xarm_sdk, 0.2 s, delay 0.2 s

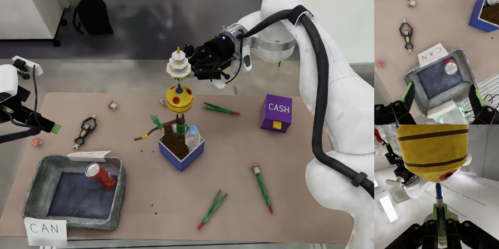R 479 -2 444, -65 76 6, -76 -65 1, 10. L 399 350 349, 19 -29 -94, -51 -84 15, 88. Camera 28 -5 952, 51 -2 -86, -2 -100 0
right.set_servo_cartesian([479.5, -1.6, 443.8, 5.5, 86.3, 136.1])
right.set_gripper_position(95)
left.set_servo_cartesian([399.2, 350.3, 349.3, 170.7, -17.8, -28.4])
left.set_gripper_position(850)

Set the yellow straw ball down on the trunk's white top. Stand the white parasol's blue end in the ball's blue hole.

right.set_servo_cartesian([479.5, -1.6, 432.9, 5.6, 86.3, 136.0])
right.set_gripper_position(0)
left.set_servo_cartesian([399.2, 350.5, 349.3, 170.7, -17.8, -28.4])
